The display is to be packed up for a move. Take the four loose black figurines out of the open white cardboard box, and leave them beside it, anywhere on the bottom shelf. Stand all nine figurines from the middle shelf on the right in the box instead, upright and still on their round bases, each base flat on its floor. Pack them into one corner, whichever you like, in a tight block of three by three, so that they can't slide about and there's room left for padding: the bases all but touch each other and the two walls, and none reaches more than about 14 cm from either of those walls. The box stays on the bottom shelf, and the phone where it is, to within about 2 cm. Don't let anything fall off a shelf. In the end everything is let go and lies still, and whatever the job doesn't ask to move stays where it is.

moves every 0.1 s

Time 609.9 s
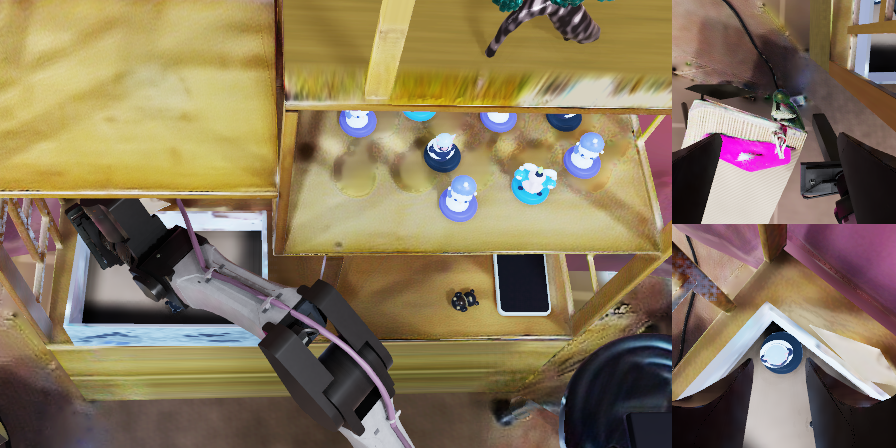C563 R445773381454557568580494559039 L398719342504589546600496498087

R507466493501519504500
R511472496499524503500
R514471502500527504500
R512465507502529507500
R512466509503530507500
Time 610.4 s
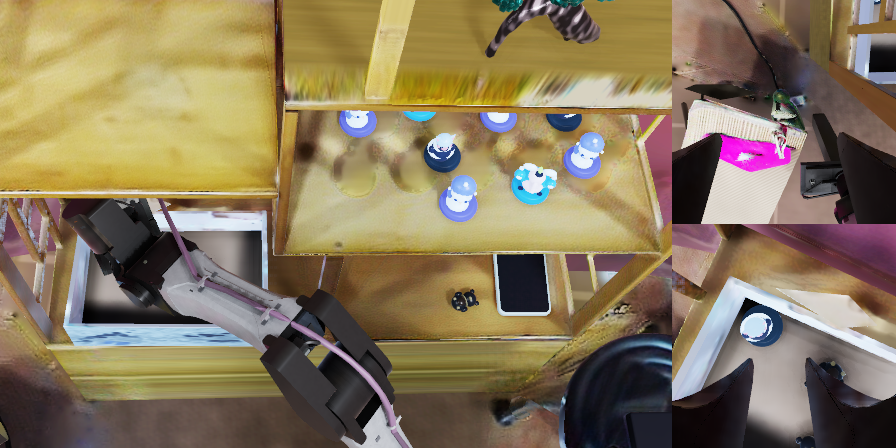C563 R453772378478563575593490536039 L398719342504589546600496498087

R513472508503530507500
R513478508502530507500
R514487506501531506500
R513495506501530505500
R512501506502528505500
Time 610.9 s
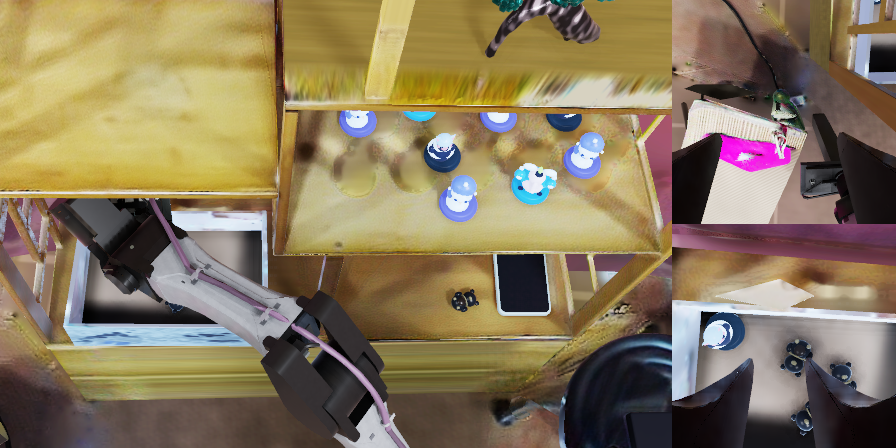C563 R462769379506565576599489501039 L398719342504589546600496498087

R510503505502526505500
R507500506503523506500
R504498507504520506500
R502496506504515506500
R502497506504514505500
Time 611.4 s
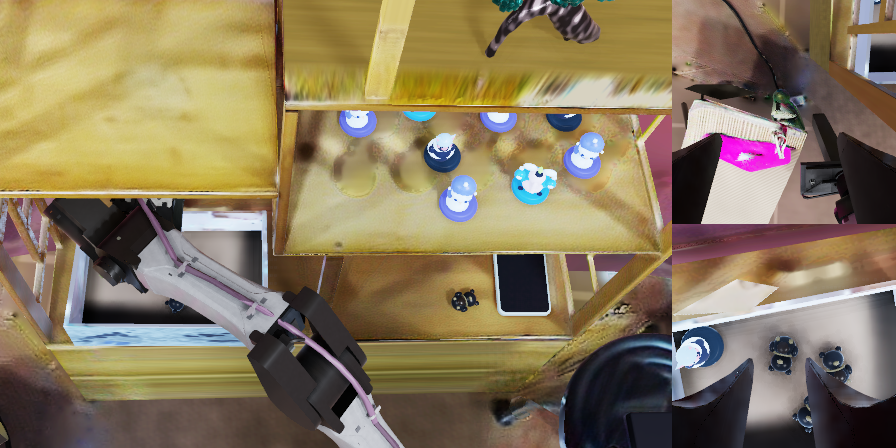C563 R467771379523566571597489479039 L398719342504589546600496498087

R504498506503513504500
R503499507503512504500
R503500506503511504500
R503499506503511503500
R502498506503509503500
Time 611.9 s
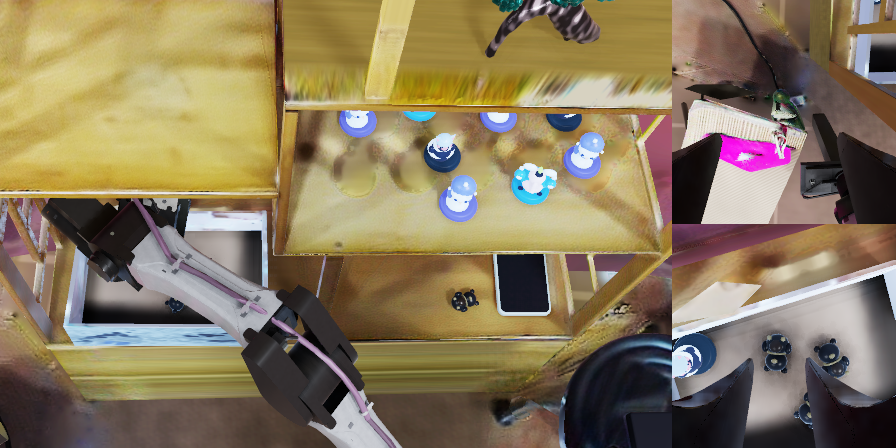C563 R468773378530567568594490469039 L398719342504589546600496498087

R500497507504507503500
R500496506503505502500
R500495506503504502500
R500496506503503502500
R500496506503503501500
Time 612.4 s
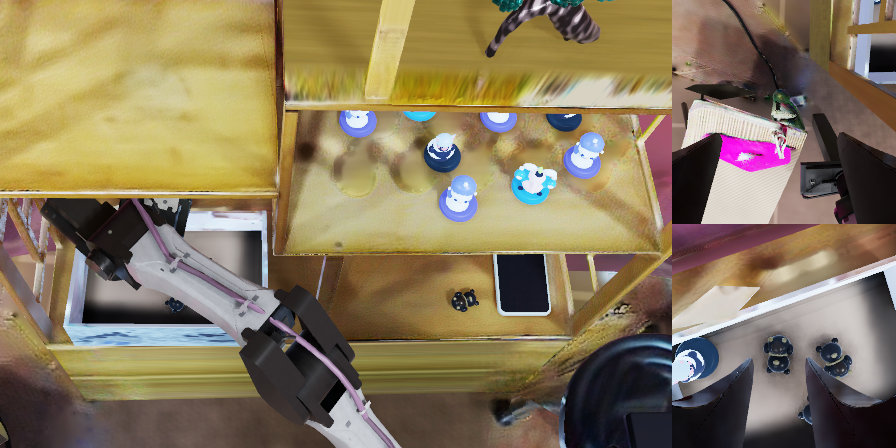C563 R468773378531567568593491466039 L398719342504589546600496498087

R500496505503502501500
R500498504
R501499502
hold
hold
